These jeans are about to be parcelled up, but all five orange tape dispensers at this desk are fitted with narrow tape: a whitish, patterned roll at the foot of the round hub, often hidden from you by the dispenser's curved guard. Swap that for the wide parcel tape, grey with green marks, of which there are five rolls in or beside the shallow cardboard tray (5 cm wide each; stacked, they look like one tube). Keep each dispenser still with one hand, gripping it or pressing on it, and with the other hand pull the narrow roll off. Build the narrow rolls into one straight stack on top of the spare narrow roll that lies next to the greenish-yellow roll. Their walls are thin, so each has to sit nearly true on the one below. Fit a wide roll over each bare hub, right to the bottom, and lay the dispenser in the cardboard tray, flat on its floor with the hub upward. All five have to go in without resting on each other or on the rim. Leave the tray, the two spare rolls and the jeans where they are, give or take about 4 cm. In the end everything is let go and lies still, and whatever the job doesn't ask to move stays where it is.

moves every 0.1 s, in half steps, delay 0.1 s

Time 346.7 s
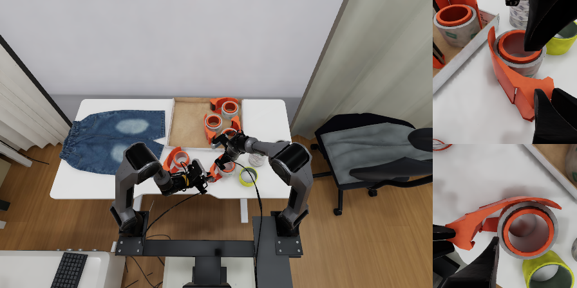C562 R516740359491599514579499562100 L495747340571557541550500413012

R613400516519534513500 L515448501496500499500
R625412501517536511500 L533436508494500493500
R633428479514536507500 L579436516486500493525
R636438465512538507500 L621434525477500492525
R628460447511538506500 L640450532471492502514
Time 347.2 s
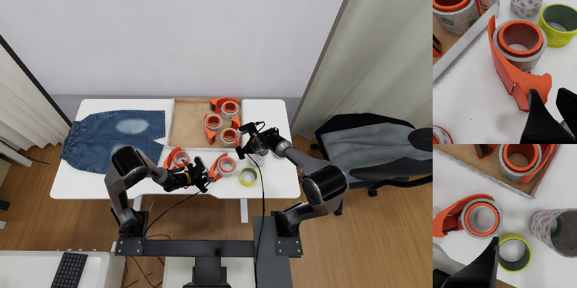C562 R539722361488595530592499540100 L496745340564569535552494415030

R617476436509536503500 L639466534469484514500
R591494433506530502500 L616486538473472526500
R572502437502524501500 L593496543479462533500
R547506453499516502500 L565492545491458531500
R530506464497512501500 L550486544500458523500
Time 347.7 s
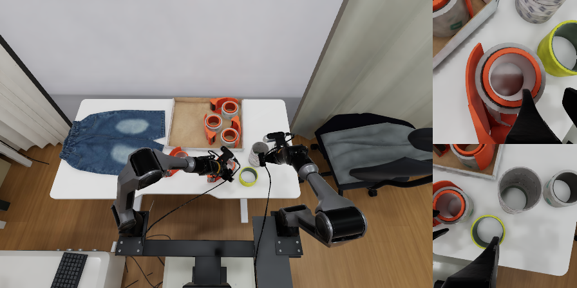C562 R560718349494593537599499517100 L516747347540587527569490428037

R514504480 L539476533506468513500
R506500489 L535472526509478505500
R501498496 L534466517508490495500
R501496498 L535464509509498488500
R501496498 L538464507507504486500
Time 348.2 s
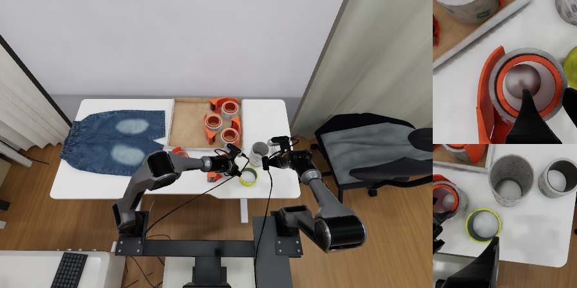C562 R563719346495593536599500513100 L517750352517593533583504445037

R501496498 L540462506506506483500
L541462504506506483500
L539462504506506483500
L537466503505506485500
L528470504505504487500
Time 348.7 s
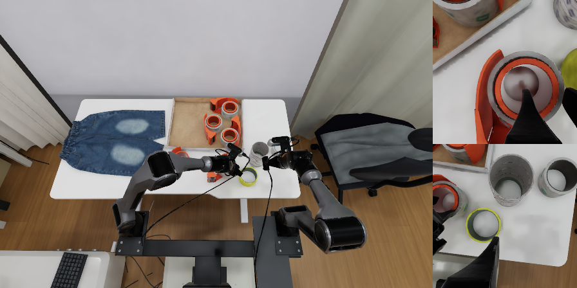C562 R563719345495593536599500513100 L519749353519592534583503445037

L518478504503502492500
L508488503
L502496501
hold
hold
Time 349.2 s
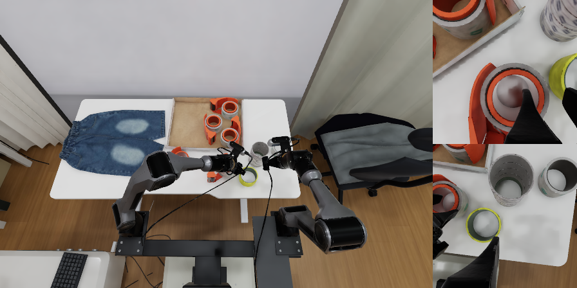C562 R563719345495593536599500513100 L522746353524590535583500444037

hold
L502516494500504500500
L505530491500510500500
L505546491500510500500
L498562493501506503500
L492566493498502506500
L491560495
L491544495
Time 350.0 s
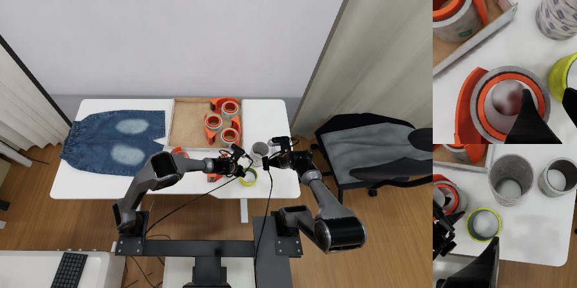C562 R563719345495593536599500513100 L524751353527589536580500440037

L491530497
L491522497
L491520497
L491520497
L489520496
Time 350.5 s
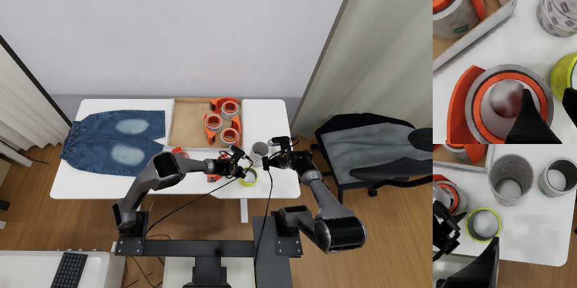C562 R563719345495593536599500513100 L524754353527590535580500440037

L491518497499500504462
L492512499499500502462
L496506501500500500477
L496506501499500502482
L496506501499500502482
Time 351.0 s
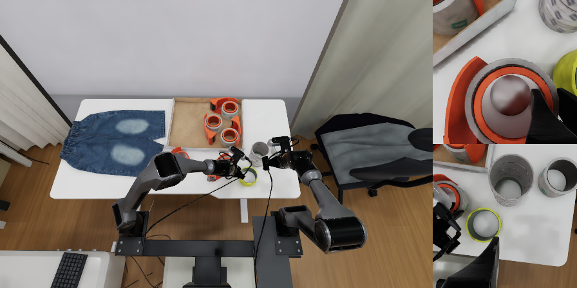C562 R563719345495593536599500513100 L523755352526590535580500440019

L496504501499500502482
L496488501
L496470501
L498448512503498499490
L502424524504498495490
L503398556508494490490
L507376586512492485490
